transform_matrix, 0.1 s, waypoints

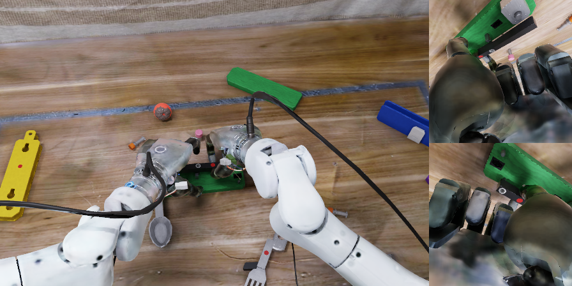R 555 -35 34, 4 27 -96, -99 13 -1, 11, tips -5 -149 240, -7 -167 241, 5 -144 145, 30 -140 147, 46 -147 132. L 531 8 63, 21 -27 -94, 97 -4 23, 69, tips -54 126 237, -53 207 234, -22 150 141, 1 149 140, 15 160 128. Camera 29 42 881, 57 -9 -82, -15 -99 0
right matrix: -0.127 -0.991 0.044 0.555 -0.953 0.134 0.271 -0.035 -0.275 -0.007 -0.962 0.034; gripper: 0.011; thumb: -0.005 -0.149 0.240; index: -0.007 -0.167 0.241; middle: 0.005 -0.144 0.145; ring: 0.030 -0.140 0.147; little: 0.046 -0.147 0.132
left matrix: 0.095 0.973 0.210 0.531 0.963 -0.037 -0.266 0.008 -0.251 0.228 -0.941 0.063; gripper: 0.069; thumb: -0.054 0.126 0.237; index: -0.053 0.207 0.234; middle: -0.022 0.150 0.141; ring: 0.001 0.149 0.140; little: 0.015 0.160 0.128

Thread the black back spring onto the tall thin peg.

right matrix: -0.133 -0.990 0.046 0.555 -0.954 0.141 0.264 -0.035 -0.268 -0.009 -0.963 0.031; gripper: 0.000
left matrix: 0.094 0.973 0.210 0.531 0.963 -0.035 -0.268 0.008 -0.253 0.228 -0.940 0.063; gripper: 0.071; thumb: -0.054 0.127 0.237; index: -0.052 0.206 0.234
